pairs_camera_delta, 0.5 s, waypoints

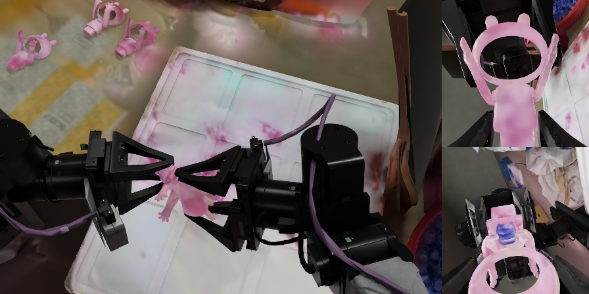R -37 57 616, -94 -9 34, 14 80 59, 59. L -72 31 643, 100 -5 6, -1 68 73, 34. Camera 814, 0 -46 -89

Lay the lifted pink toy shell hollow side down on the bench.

R: position x=+0 y=+0 z=-1 rotation rx=+0.4 ry=+0.2 rz=-0.1 grip=+31 | L: position x=+0 y=+0 z=-1 rotation rx=+0.4 ry=+0.2 rz=-0.1 grip=-14
